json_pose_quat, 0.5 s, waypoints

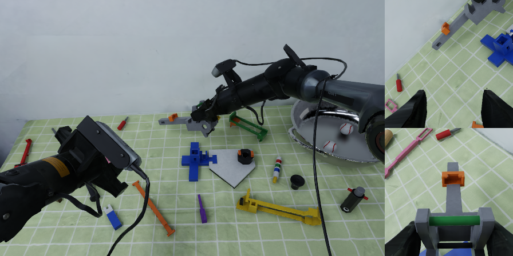R 489 15 137, 27 76 -59, 82 -50 -27, 47. L 305 173 215, 79 -30 -53, -56 -70 -44, 40. Camera 13 14 547, 71 4 -70, 0 -100 -7
{"right": {"position": [0.489, 0.015, 0.137], "rotation": [0.321, -0.804, -0.382, -0.323], "gripper": 0.047}, "left": {"position": [0.305, 0.173, 0.215], "rotation": [0.043, -0.787, 0.384, -0.480], "gripper": 0.040}}

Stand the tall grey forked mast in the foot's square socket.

{"right": {"position": [0.377, -0.010, 0.160], "rotation": [0.319, -0.874, -0.265, -0.253], "gripper": 0.002}, "left": {"position": [0.323, 0.107, 0.174], "rotation": [0.081, -0.687, 0.553, -0.465]}}
